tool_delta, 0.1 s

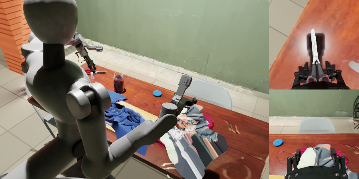R 245 652 826, 47 30 83, 87 1 -50, 70. L -314 862 1441, 40 92 -2, 0 -2 -100, 43. Camera 891, 0 59 81, 100 0 0

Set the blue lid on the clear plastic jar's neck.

L507500486500500500501
